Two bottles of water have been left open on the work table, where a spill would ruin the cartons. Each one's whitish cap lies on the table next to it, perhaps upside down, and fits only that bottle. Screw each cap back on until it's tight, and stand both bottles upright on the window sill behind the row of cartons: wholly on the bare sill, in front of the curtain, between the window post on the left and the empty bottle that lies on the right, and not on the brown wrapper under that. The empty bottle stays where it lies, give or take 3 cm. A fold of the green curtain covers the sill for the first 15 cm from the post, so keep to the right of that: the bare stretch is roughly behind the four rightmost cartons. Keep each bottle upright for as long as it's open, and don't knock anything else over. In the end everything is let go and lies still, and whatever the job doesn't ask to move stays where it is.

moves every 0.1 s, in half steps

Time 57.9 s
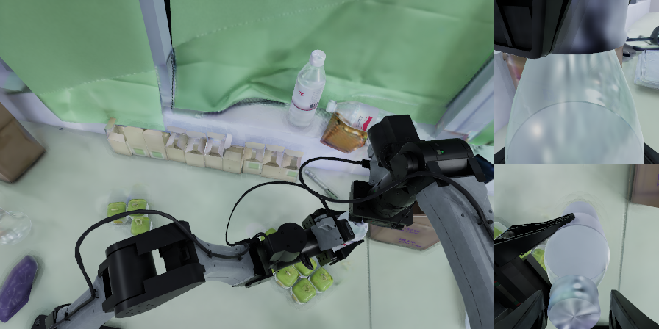C559 R566654306500600510599502484045 L571672308593506536536510407064

R523406475532492501500 L501418506498498486490
R547380451548492501500 L503330506501498472490
R570374418562488493500 L491254509500498464490
R575386395567486487500 L483178512501496450490
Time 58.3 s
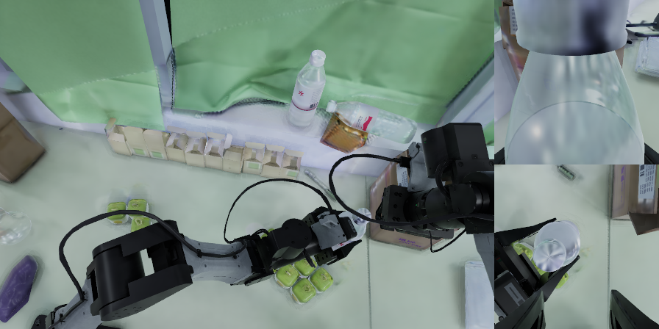C559 R573639301499595530599506484045 L570672308592515537536510407064

R560426401552484482505 L464144536504490441490
R543456419538484480505 L444118560509482433490
R519484456516486484500 L414150594513474434490
R506500479505488489500 L394202616514468442490
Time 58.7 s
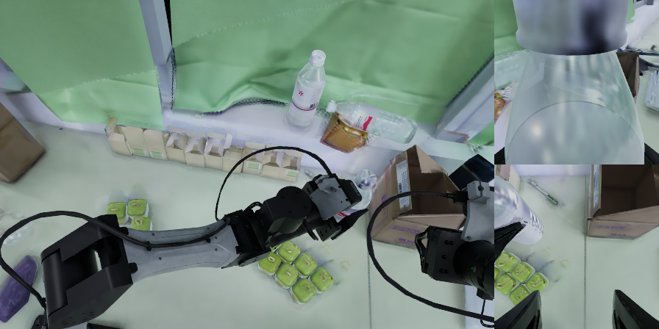C559 R582628286506583556599501487049 L565647315590512542542506409064

R499504494499490494500 L385254623513464450490
R500506496498492496500 L382280619513464456490
R500504496500494496500 L383278609515466456490
R498502496500494498500 L381262604519468454490
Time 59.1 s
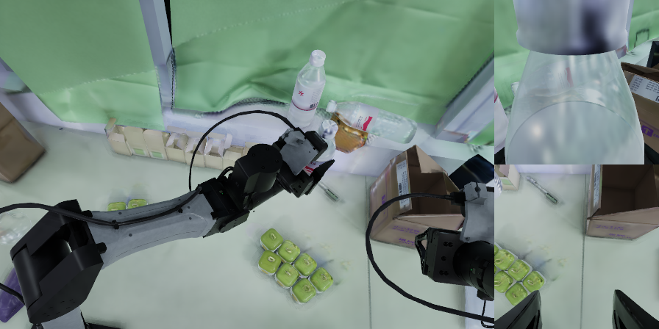C559 R582628286506583555599499490049 L546640340577515562562505422064

R498502496 L378244600525468451490
R498500496 L376234598529468451490
L376234596531466452490
L375238592531466454490
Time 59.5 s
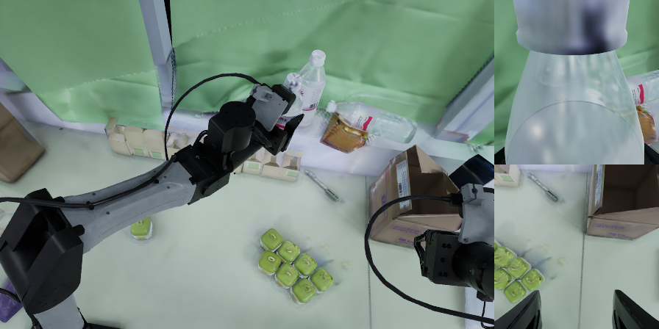C559 R582629286506583555600499492049 L530630360564514576576505435064

L391252592531470456490
L410268594534474458490
L459306589532484460490
L501360584527492467490
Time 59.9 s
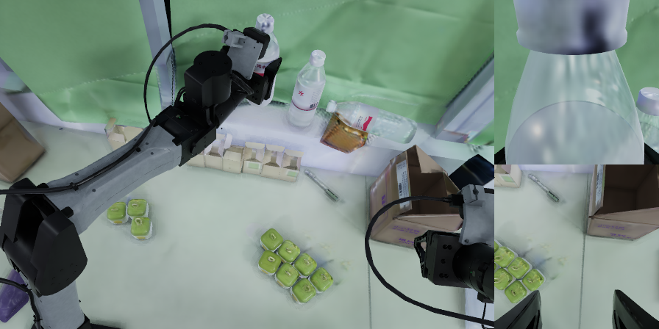C559 R582629286505583555600499492049 L519614379552503585585504448064

L520412558521498474490
L520432534519502476490
L505418510523504473490
L496388496529504469490
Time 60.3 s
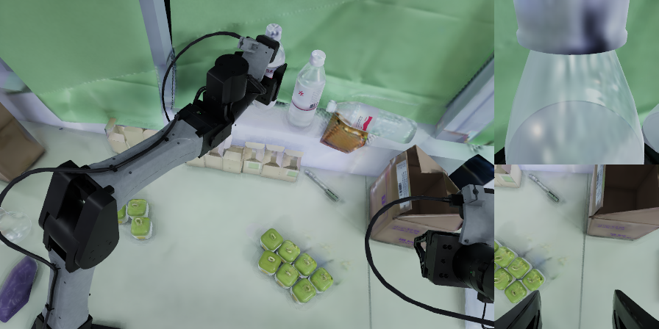C559 R582629286505583555600499492049 L523627387551509586586505449064

L489370487531504466490
L489384487525504471490
L493446495512502481490
L500492504505502487490
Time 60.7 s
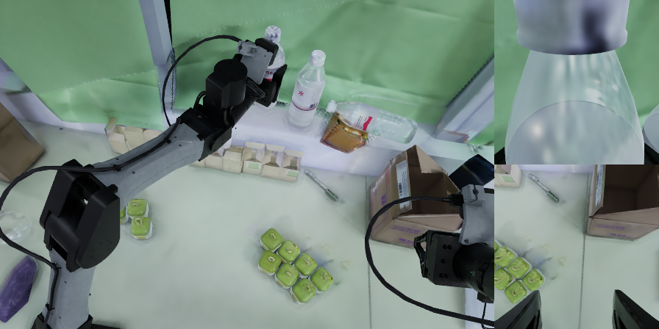C559 R582629286505583555600499492049 L524630387551507586586504449064

L505526510497502492490
L509544513494502497490
L507504509499502492490
L507502509499502492490
L507500509499502492490
L507500509499502492490
L507500509499502492490
L507500509499502492490
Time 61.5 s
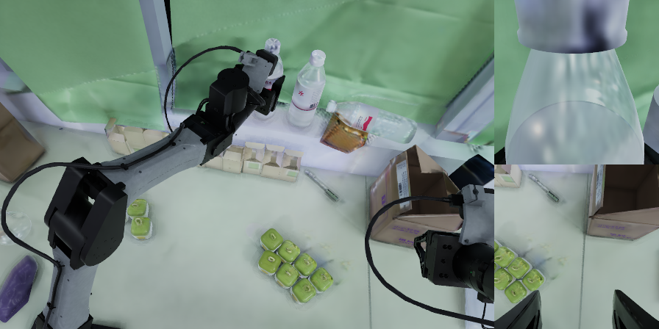C559 R582629286505583555600499492049 L524636388551511586586504449064

L505500510499502492490
L505500508499502494490
L506500503
L506500501
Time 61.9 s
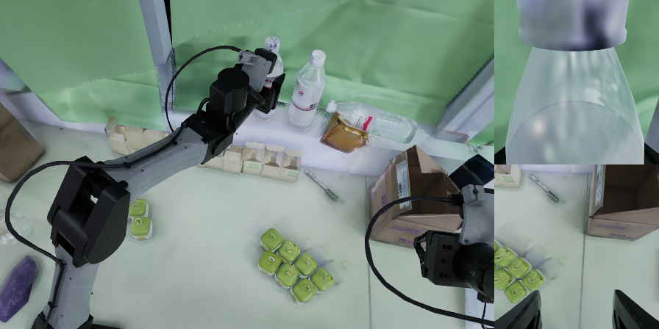C559 R582629286505583555600499492049 L524636389550509586586502449064

L504500500
hold
hold
L504500498
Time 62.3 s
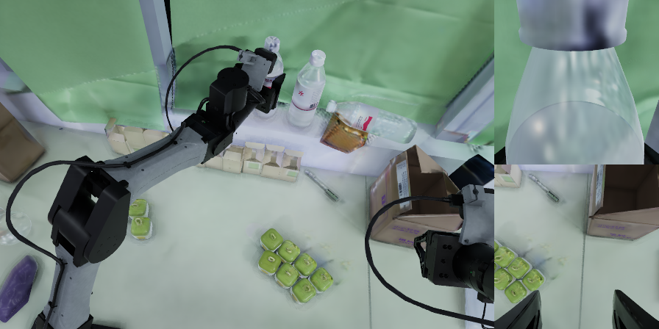C559 R582629286505583555600499492049 L524636389551509586586501449064

L504500498
L497434490511502491490
L492366481522502481490
L487332471526502479490
L482296462530502477490
L480308462531500474490
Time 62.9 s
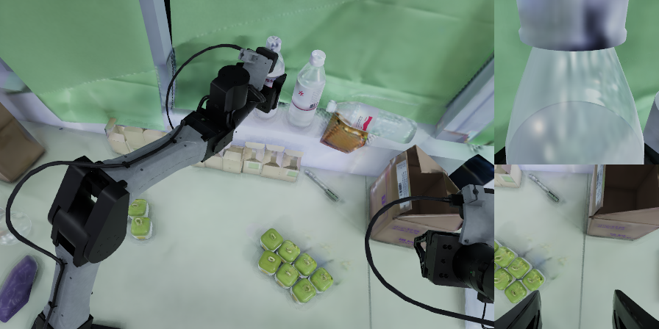C559 R582629286505583555600499492049 L525636389552511584585501447064

L476320462533498474490
L472328465533496472490
L472342465529496475490
L477398472518496484490
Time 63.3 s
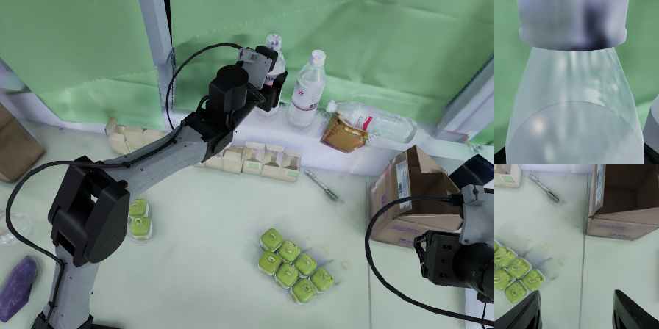C559 R582629286505583555600499492049 L525635389553508584585501447064

L484444480511496491490
L488470483506496495490
L491508489498496504490
L491506489496496504490
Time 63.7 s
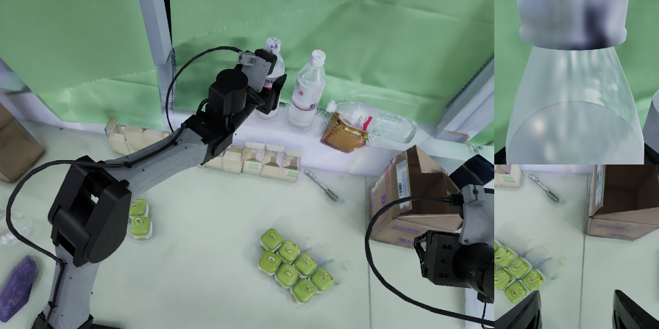C559 R582629286505583555600499492049 L525636388553508584585501447064

L491502489
L491502489
L491502489
L491502489
L491502489
L491500489
L491500489
L495500494500498502522
L500502502500500500522
L500504502500500500519
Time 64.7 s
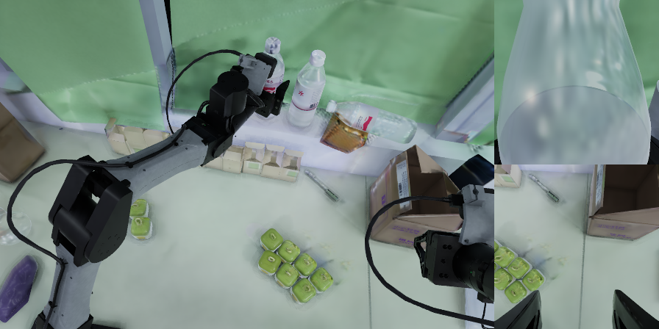C559 R582629286505583555600499492049 L525640388553511584585501447085

L500482502
L496468500506498495500
L496460498508498495500
L486458485508498495500
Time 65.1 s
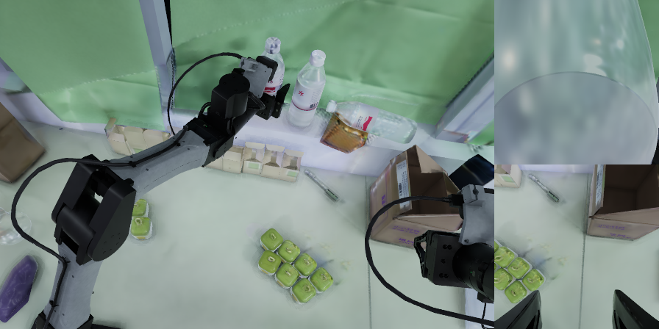C559 R582629286505583555600499492049 L526642389553513584584501446085

L477456470508498495500
L457450442508498495500
L445420421511498493500
L442388414517498488500
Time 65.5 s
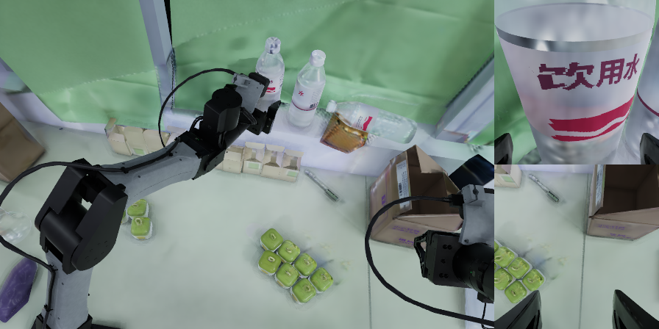C559 R582629286505583555600499492049 L520648381553518583584502446085

L445382416519498486500
L455404435515496488500
L462426450511496491500
L475440471511496493500
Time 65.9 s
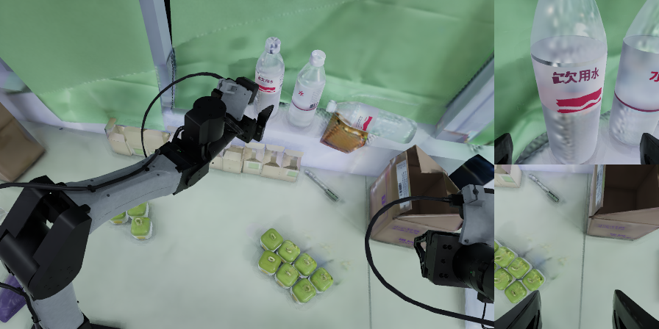C559 R582629286505583555600499492049 L515642371555515582583501445085

L480440482511496493500
L485436488513496491500
L485434488513494491500
L485434488513496491500
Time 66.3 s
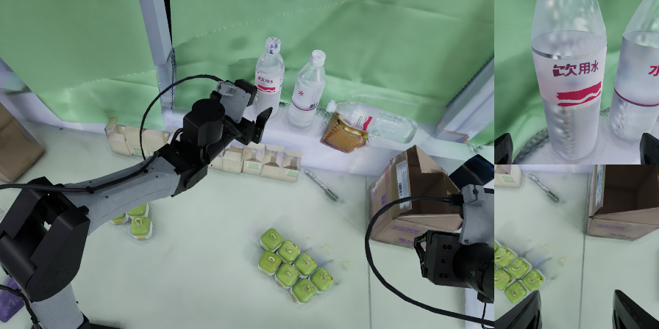C559 R582629286505583555600499492049 L515642371555515582583501445085

L485434490511496491500
L487440491511496493500
L491460495508496495500
L498486498
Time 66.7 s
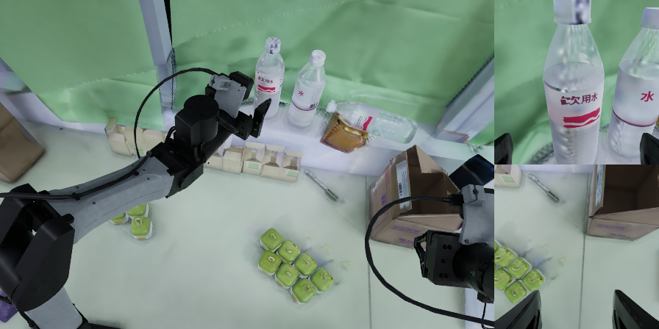C559 R582629286505583555600499492049 L513634369554509584584501446085

L500500502
hold
hold
hold
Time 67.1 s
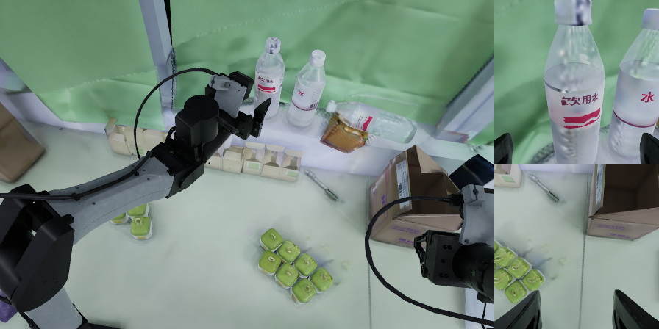C559 R582629286505583555600499492049 L513634369553509584584501447085

hold
hold
hold
hold
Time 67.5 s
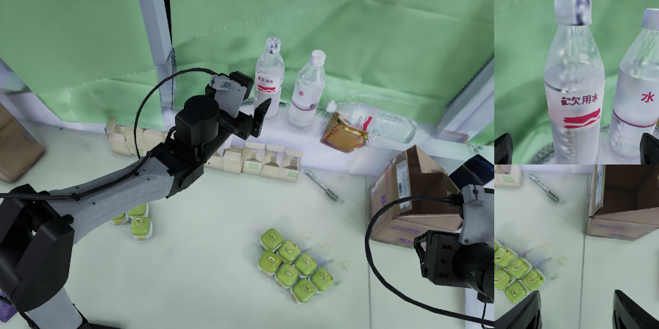C559 R582629286505583555600499492049 L513634369553509584584501447085

hold
hold
hold
hold
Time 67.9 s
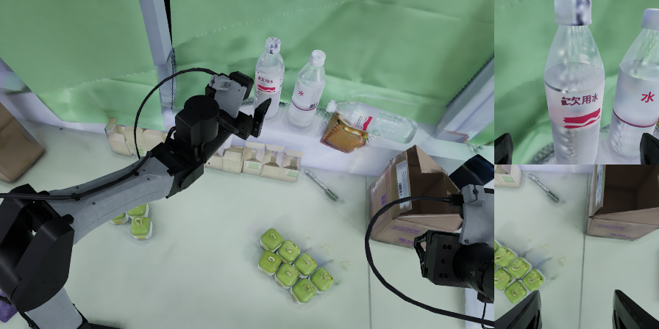C559 R582629286505583555600499492049 L513634369553509584584501447085

hold
hold
hold
hold
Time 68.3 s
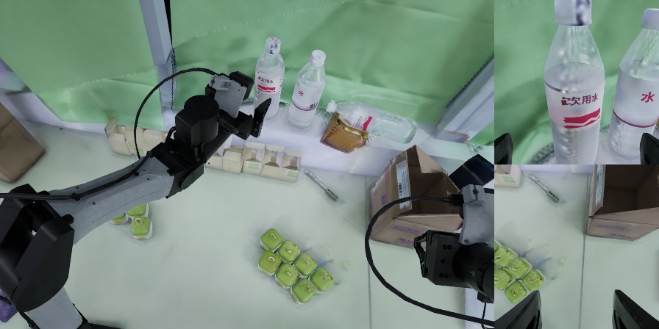C559 R582629286505583555600499492049 L513634369553509584584501447085

done
